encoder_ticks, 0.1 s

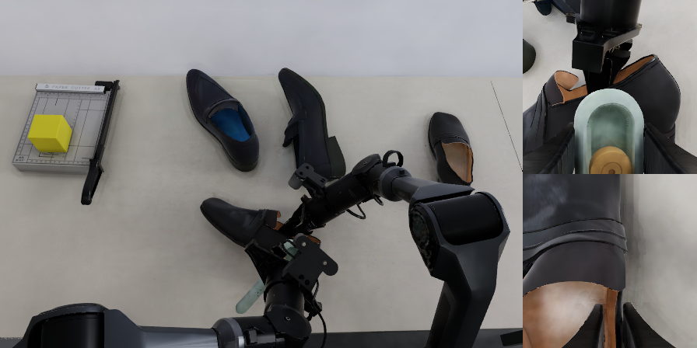R joints 12 119 -60 59 61 -79, 289 -90 40, -22 71 -67, 64 -41 -65, 13. L joints -80 110 -68 58 51 -70, 205 -78 119, 67 -15 -72, -59 -70 -40, 42. Camera -11 3 859, 47 -5 -88, -4 -100 4
2183,3406,1362,2721,2743,1152,13,1140,3297,1271,2704,2624,1255,42

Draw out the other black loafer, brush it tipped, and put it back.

2183,3406,1362,2721,2743,1152,0,1104,3376,1217,2770,2641,1207,0
